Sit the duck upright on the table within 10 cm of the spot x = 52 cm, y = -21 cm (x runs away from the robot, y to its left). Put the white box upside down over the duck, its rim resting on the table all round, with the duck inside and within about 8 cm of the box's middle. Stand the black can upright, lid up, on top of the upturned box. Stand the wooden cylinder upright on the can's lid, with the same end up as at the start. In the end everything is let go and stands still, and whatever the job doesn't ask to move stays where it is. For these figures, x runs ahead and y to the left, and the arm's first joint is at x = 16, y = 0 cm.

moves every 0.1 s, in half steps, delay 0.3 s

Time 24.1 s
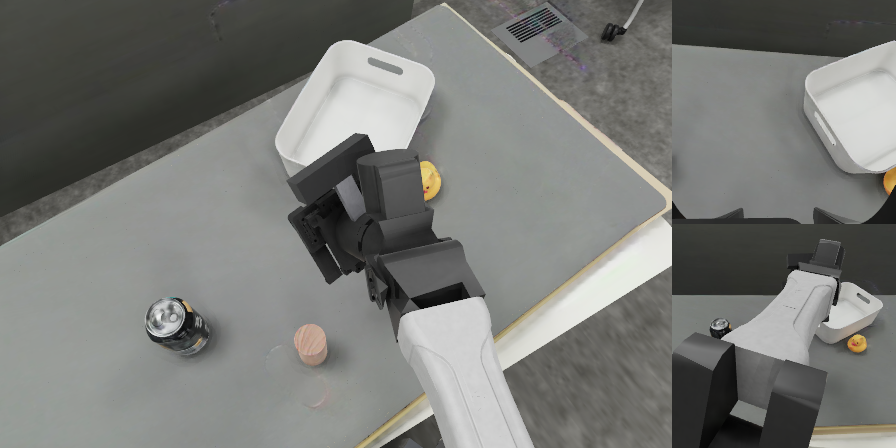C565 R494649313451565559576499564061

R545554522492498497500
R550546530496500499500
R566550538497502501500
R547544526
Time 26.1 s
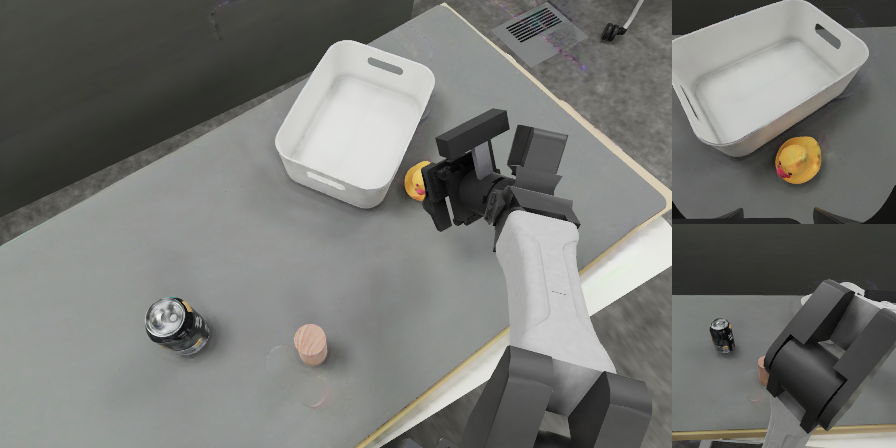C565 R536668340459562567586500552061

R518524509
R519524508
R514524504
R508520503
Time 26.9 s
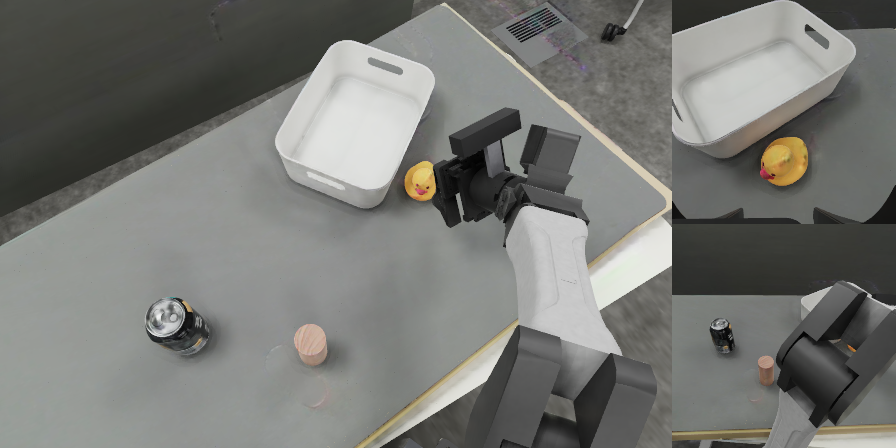C565 R539669342459560569586500551061

R504514501
R504508501
hold
hold
hold
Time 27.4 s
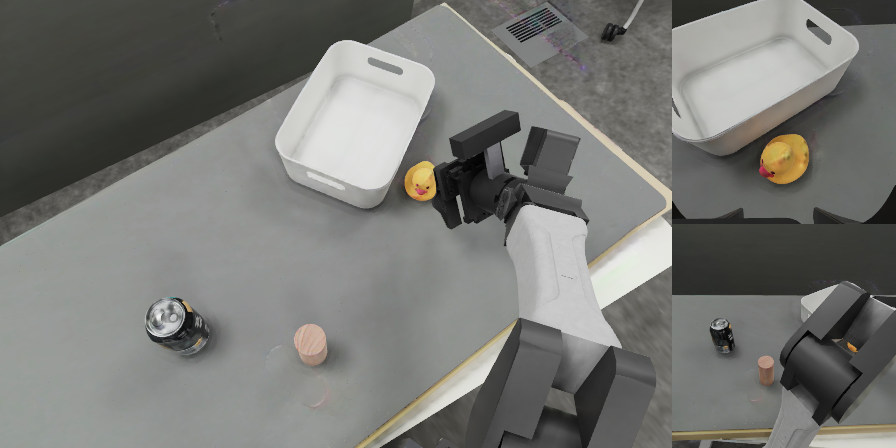C565 R540671342458560568585501552061

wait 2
R484516521
R473528537
R467536543
R465530528
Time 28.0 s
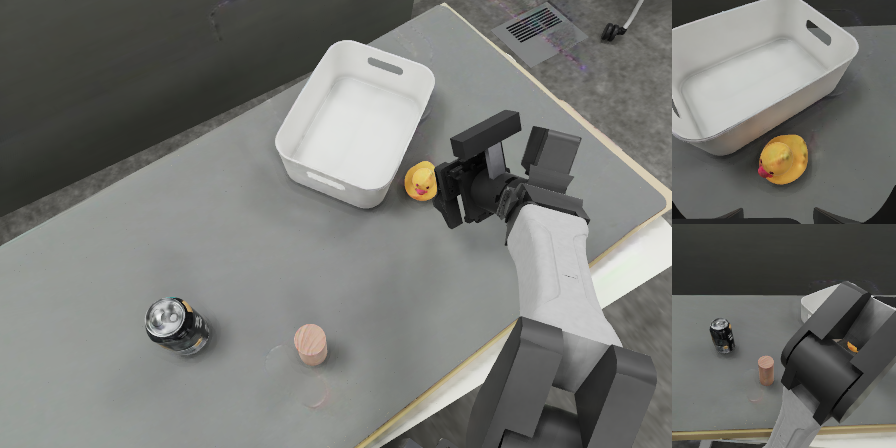C565 R540671343458560568585501552061

R469524523
R478518524
R482518524
R482520517
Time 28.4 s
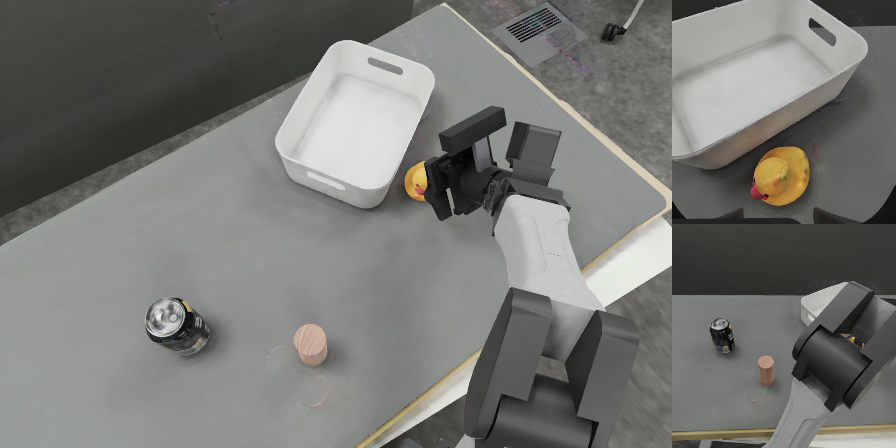C565 R537677349457559568585501553061

R481518514
R481514514
R481512514
R481512514
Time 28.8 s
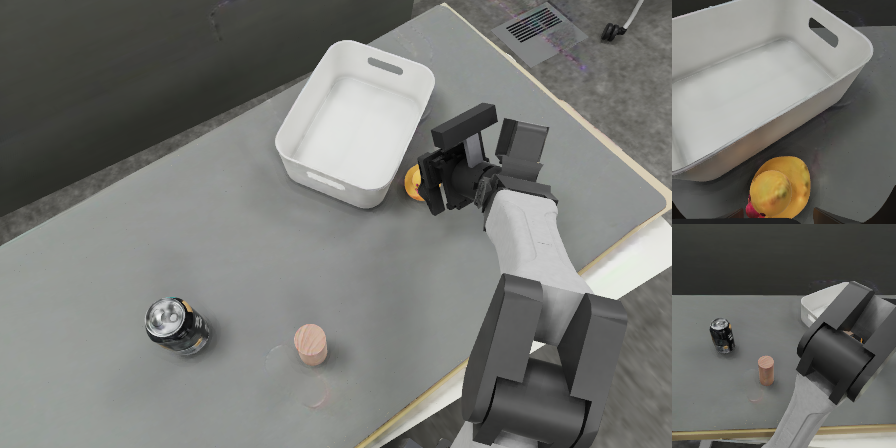C565 R535679352457559568585501553061

R485514512
R486510507
R488508504
R489504502
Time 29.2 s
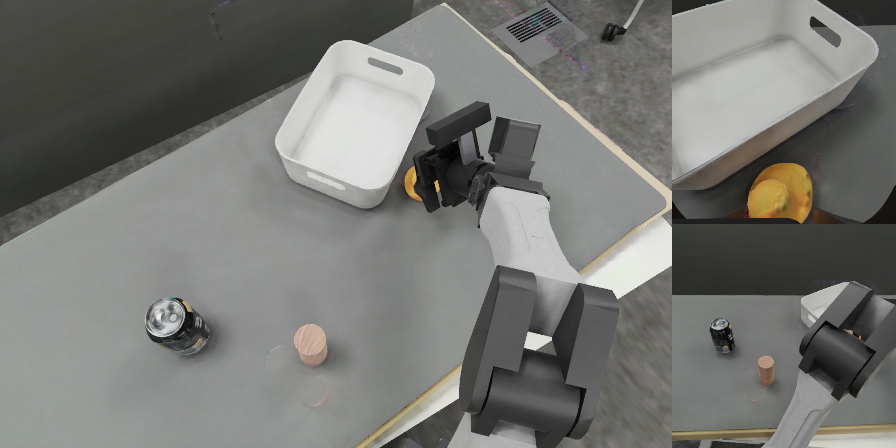C565 R534680354457559568585501553061

R489502502
R489502502
R489502502
R491502503
R496502502
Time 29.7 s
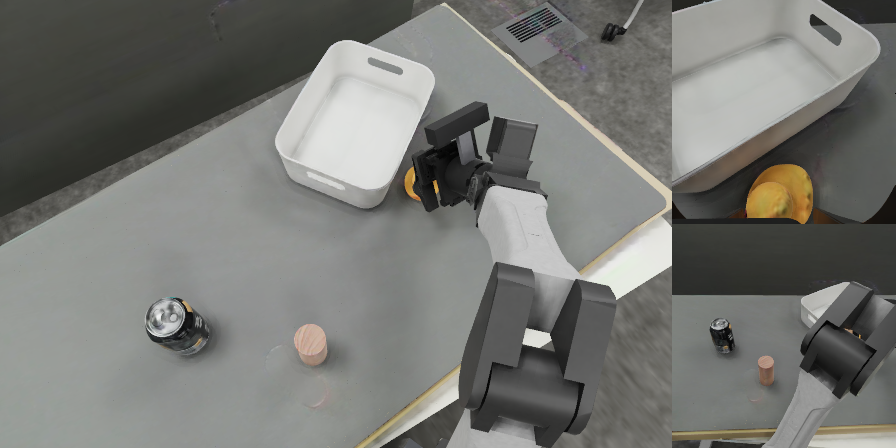C565 R534681355457560568585501553061

hold
hold
hold
hold
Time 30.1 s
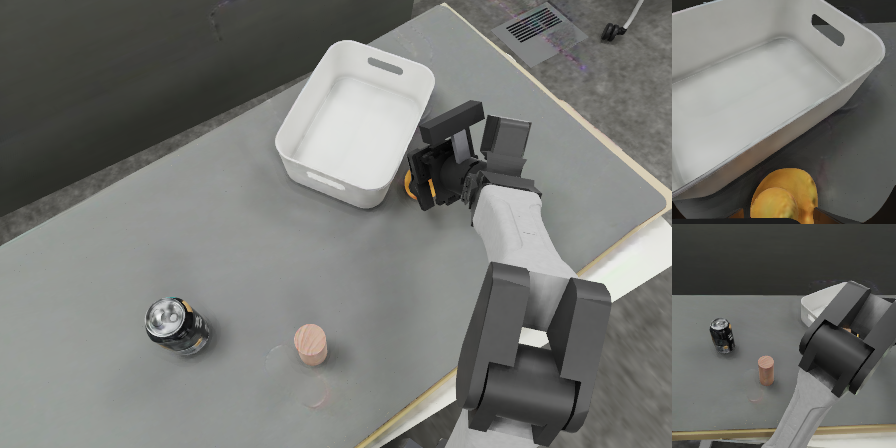C565 R533682355458560568585501552061

R500500500502500501460
R500500500502500501460
R499502497500500500475
R499504494497500501492
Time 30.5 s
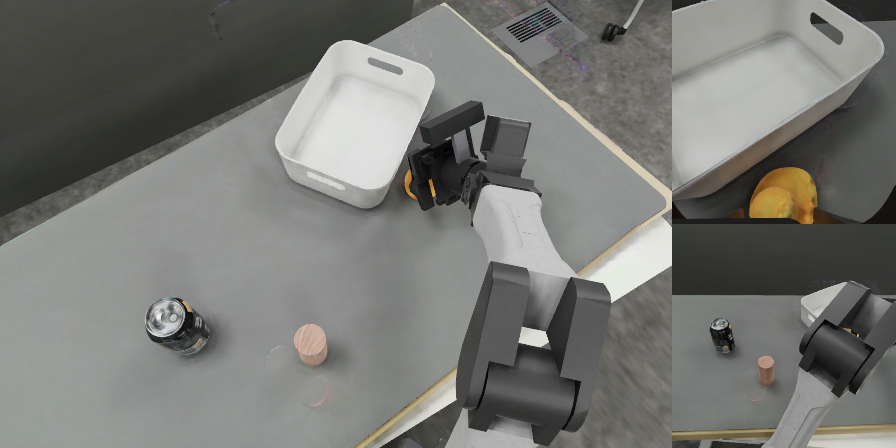C565 R533682355458560568586501552054

R499504494498500499492
R499502494500500500492
R500484474497498501490
R502464453497496501490
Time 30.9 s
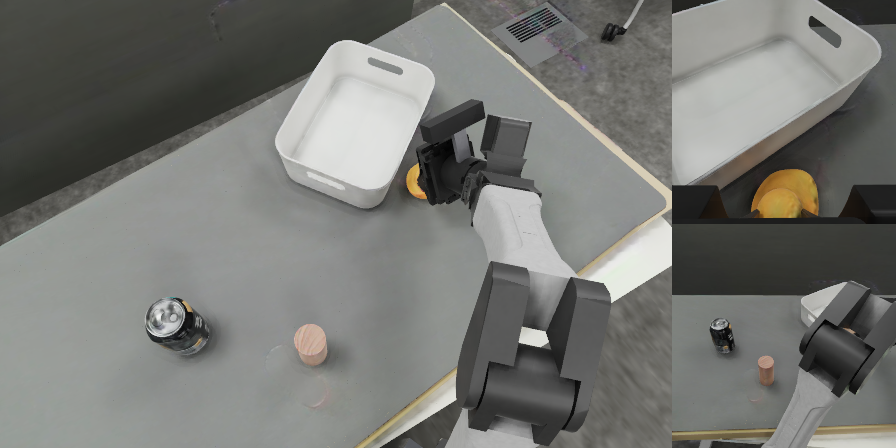C565 R533681356459560569586500551030

R497456427497492501490
R491448415503488499490
R491446418507486500490
R483454420508484498490
R471466419507482500490
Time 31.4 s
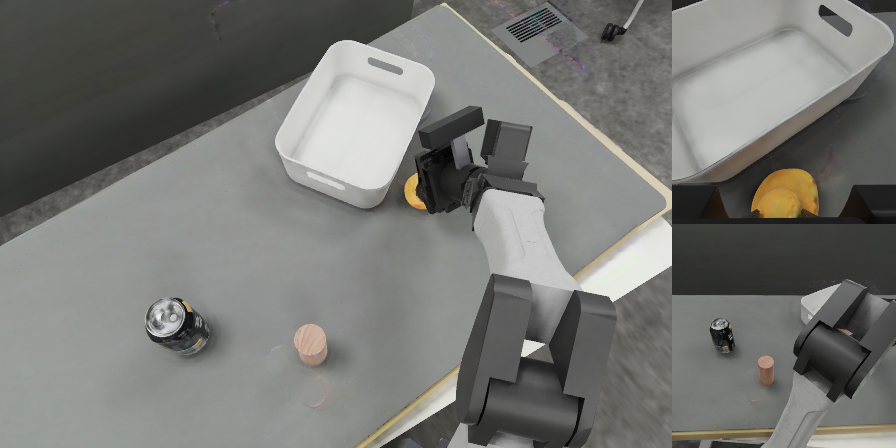C565 R531680348457563565585504553030

R462476418506482499490
R445480426506478499490
R432482436507476500490
R419484445506474502490
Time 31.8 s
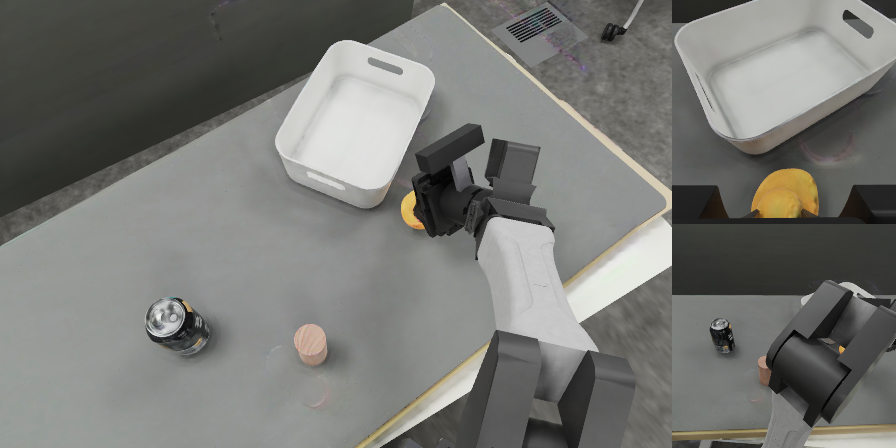C565 R529675336454563563582503557030

R411488457506474502490
R411488468506476502490
R411488476506478502490
R413488484504482501490
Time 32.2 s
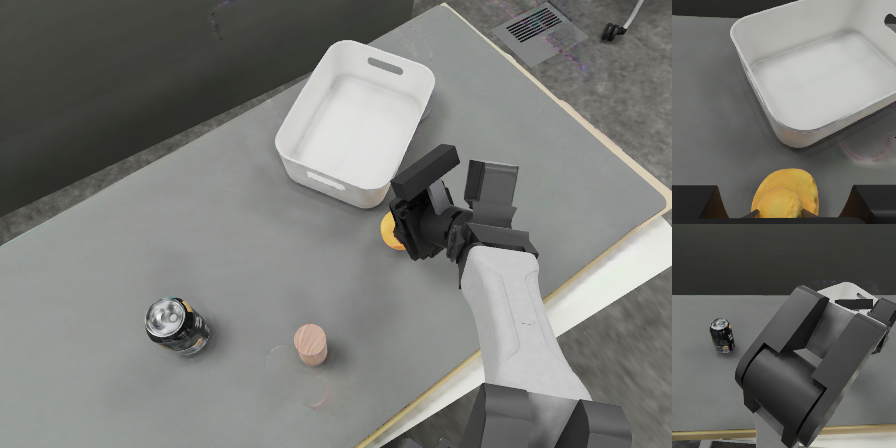C565 R520674328449563559577502564030

R416488490504486501490
R418488497503488499490
R422492502502490501490
R421494511502492501490
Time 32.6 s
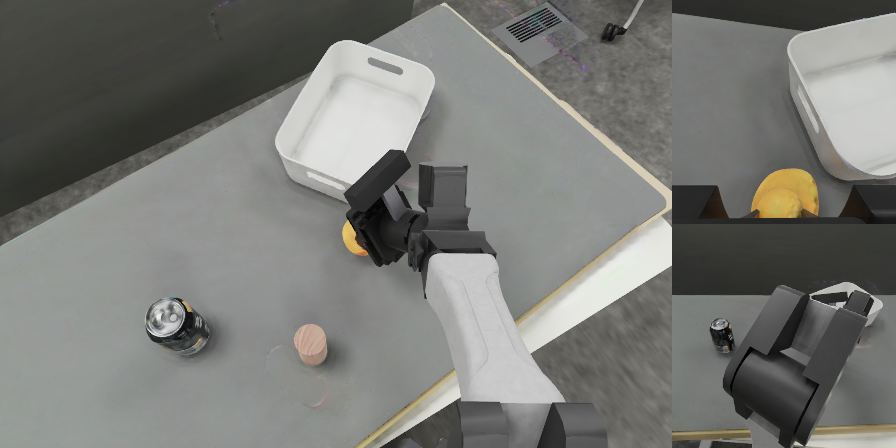C565 R503674325440561552566501575030

R422494521504492501490
R422496521504492501490
R429496521503494502490
R438498519502494501490
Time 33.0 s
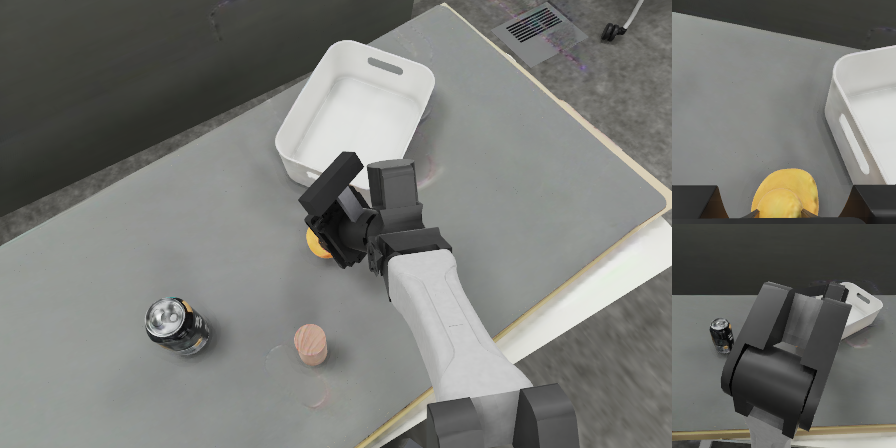C565 R490674323436561547560501580030

R449498517
R467492517
R480498516503500502490
R487504516
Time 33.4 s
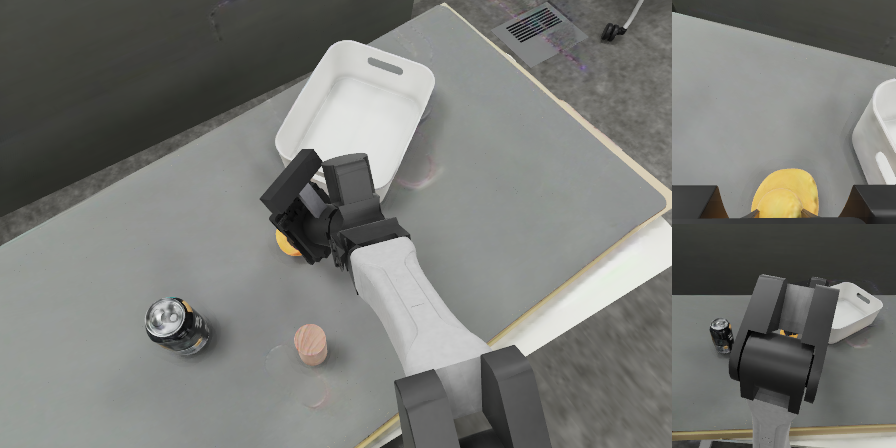C565 R478676325433561542555502584030

R487508513
R487510508
R488510504503498499490
R492514502
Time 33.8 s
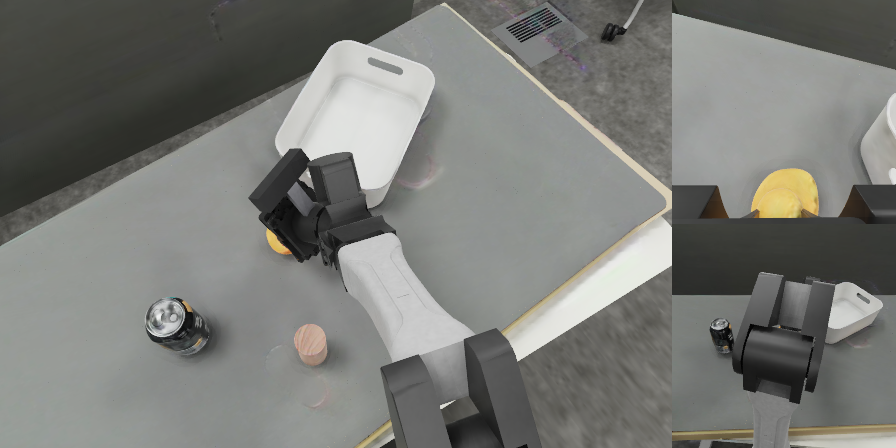C565 R473678326433561542554501584030

R492516502
R493518500
R495516497
R497512493
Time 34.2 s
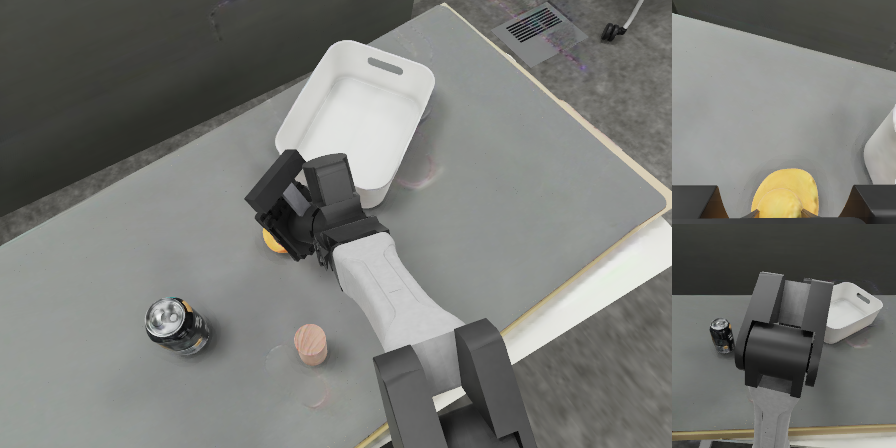C565 R472679327432560542554501584030

R500508493
R500508493
R500508493
R502508494
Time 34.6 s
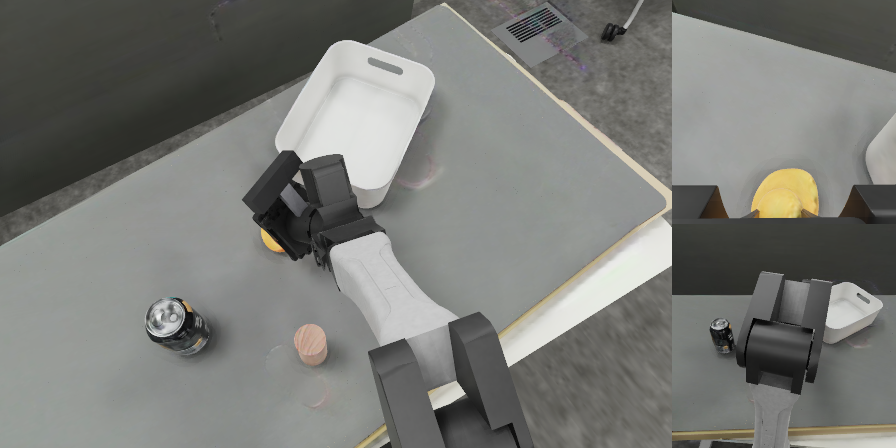C565 R471681328432560543553500585030

R500508493
R503510492
R502508494
R502504497
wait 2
R500500500499500502526
R500500500499500502526
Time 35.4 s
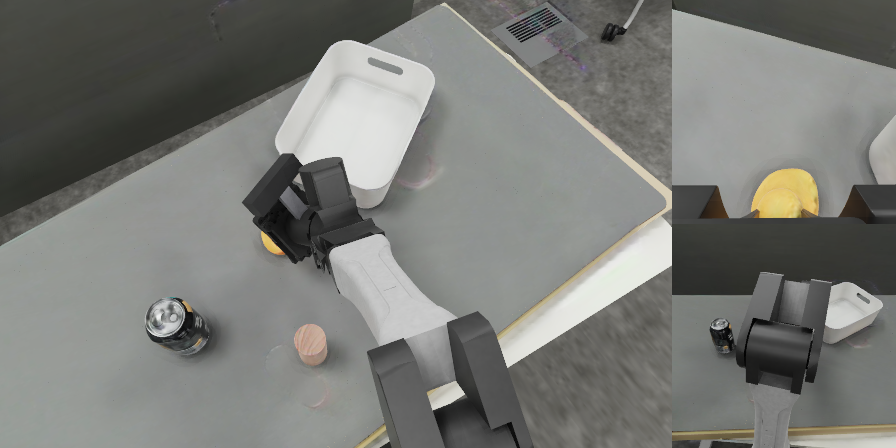C565 R471682327433560542553500585030

R500500500500500500519
hold
R520482487
R540464476
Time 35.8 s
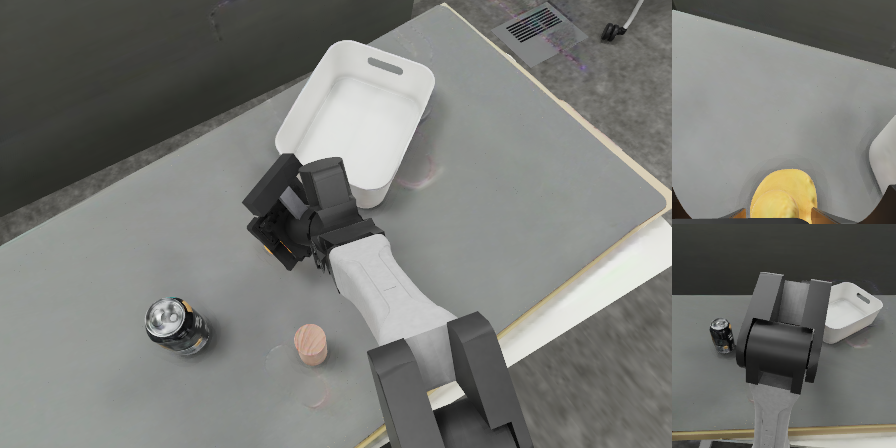C565 R471681327433560542553500585057

R555448474511496498500
R563424491525494497500
R556428510542490491500
R545446519548488486500
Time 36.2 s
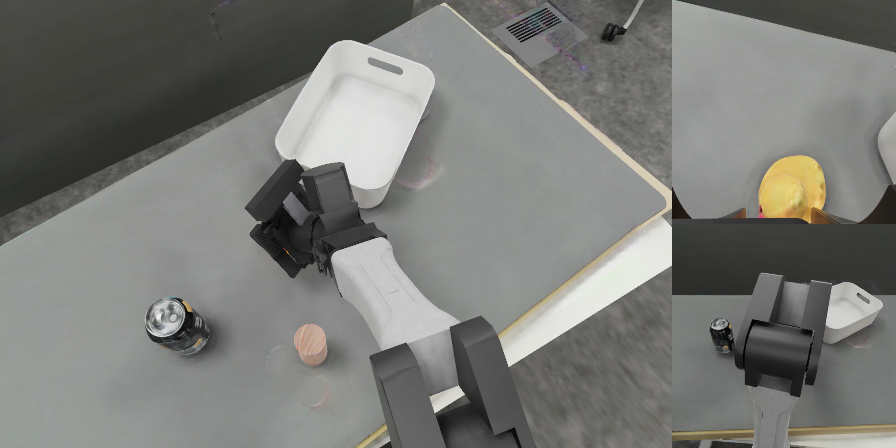C565 R473683323434563540554503584057

R537462524551486481500
R542466527551490476500
R547460531553494473491
R548454533556494472491
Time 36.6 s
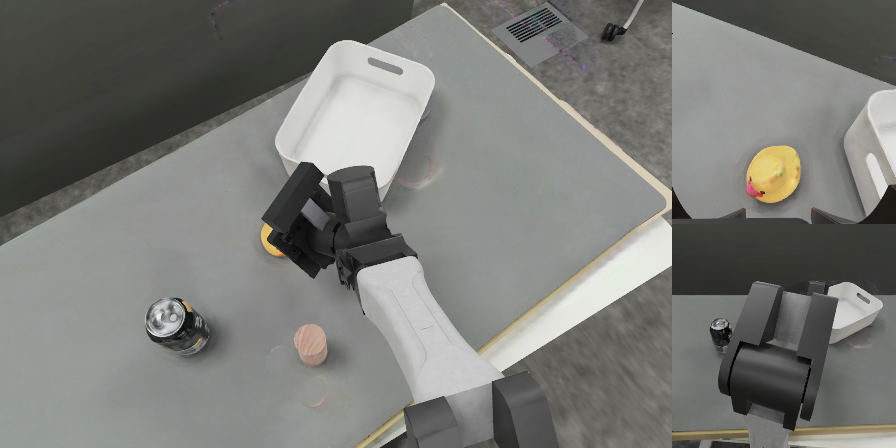C565 R480675324434558547551490585057

R546454535556496472500
R549456534555496471500
R549462534553498470500
R549464534553498470500
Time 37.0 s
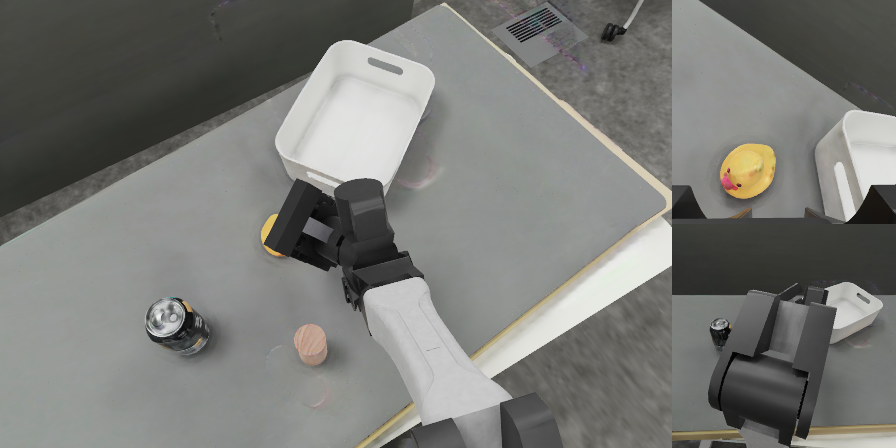C565 R484672328436551558543461581047

R549470534550498471500
R546478532545498472500
R540486526534498474500
R534500522524500478500
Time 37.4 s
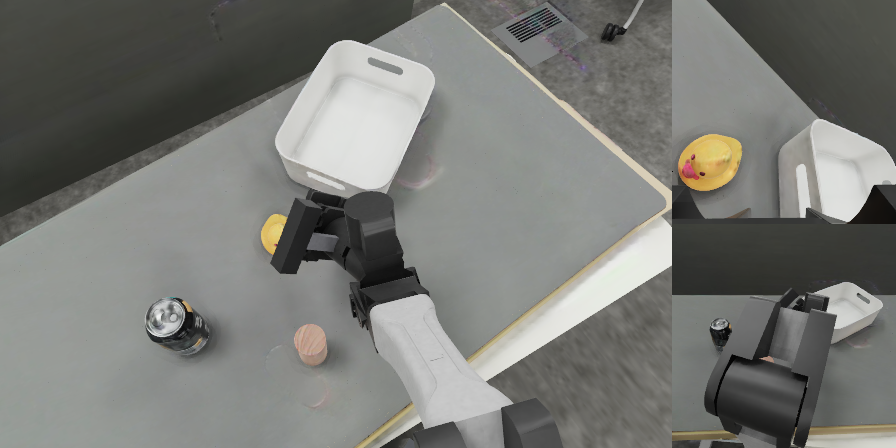C565 R489669334440540569535436568048

R529508519518500480500
R526510519516500482500
R526508519515502484500
R526508519515502484500
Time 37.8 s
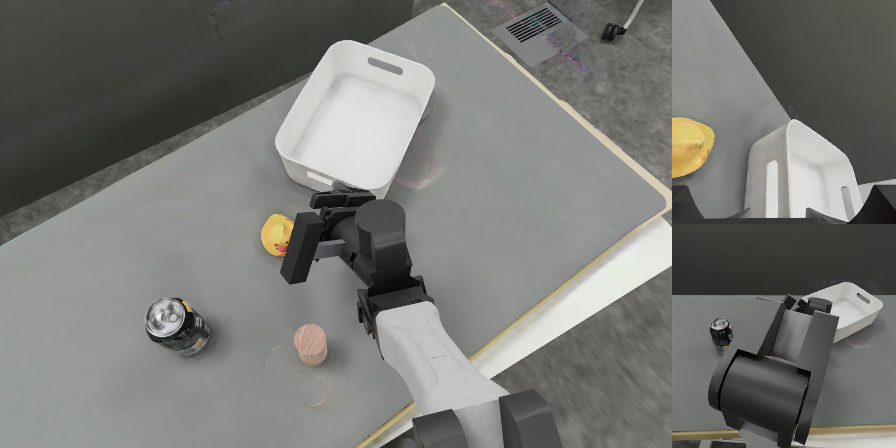C565 R493666338442532575528421555048

R524508518514502485500
R522506514510502488500
R519506508505502492500
R518502505504504493500
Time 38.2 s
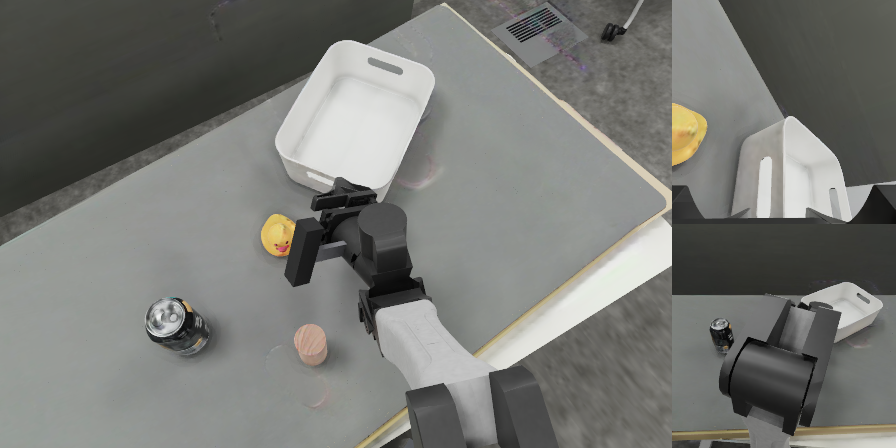C565 R494667340442529576523416550048

R517500504503504495500
R517500504502504494500
R516500505
R514500504
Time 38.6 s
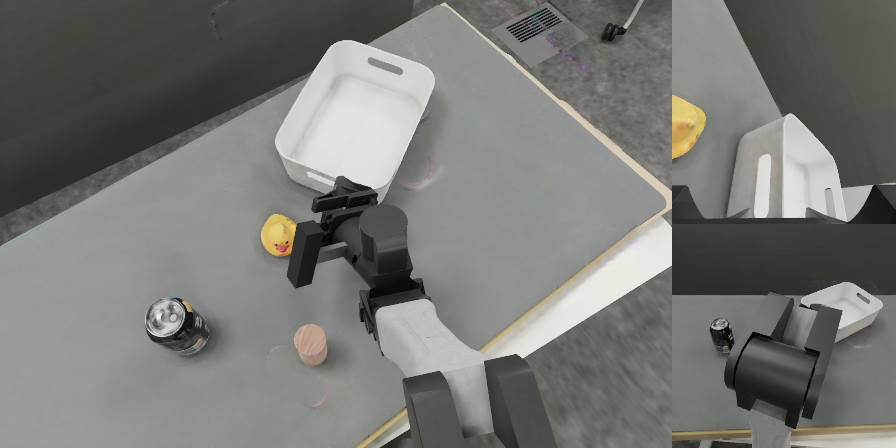C565 R495668342443528577520414547048

R509500504
R504500501
hold
hold
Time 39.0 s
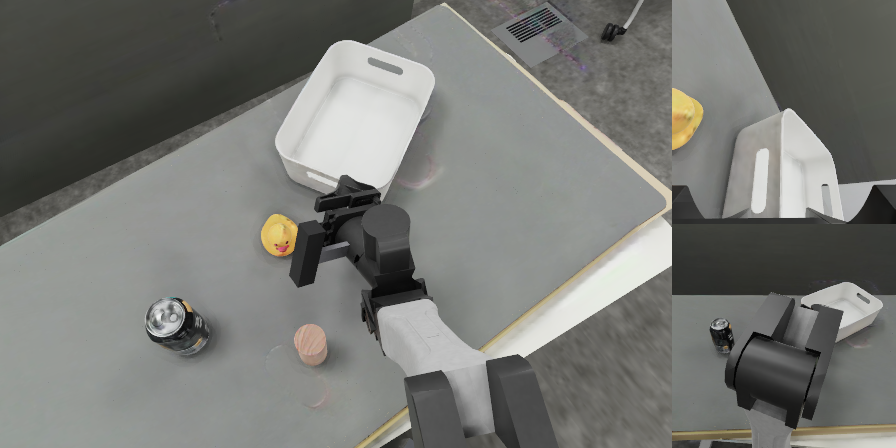C565 R496668342445529578519413545048

hold
hold
R499496502
R499496502
R499496502
R499496502
R499496502
R499496502
R499496502
R499496502
R499496502
R499496502
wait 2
R495500523
R487506542
R488506540
R482508538
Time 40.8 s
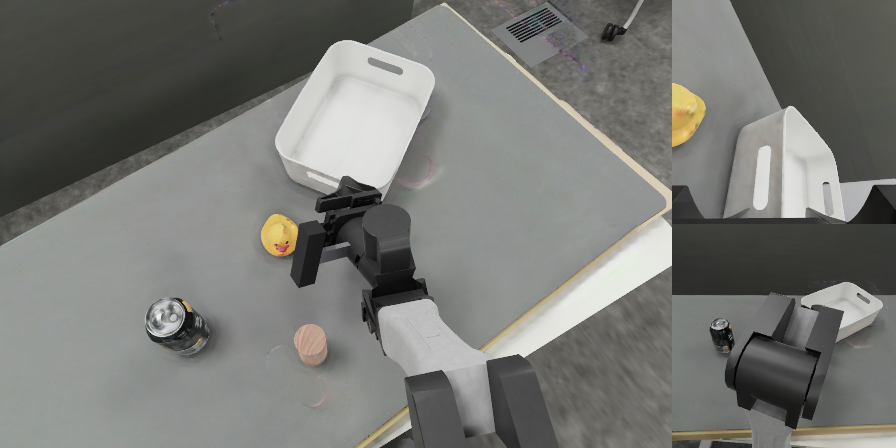C565 R497669342445530578519413546048

R479504536
R475502539
R481502526
R477504521
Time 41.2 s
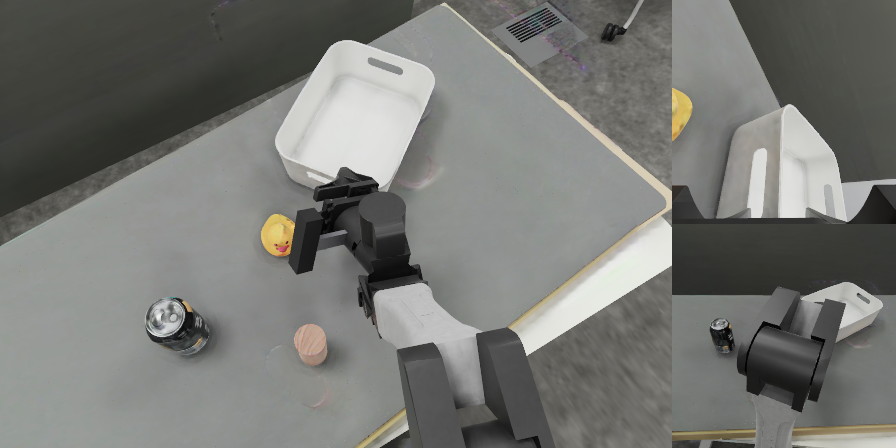C565 R496670348446530578519413546048

R475504520
R473504520
R474504519
R474506519
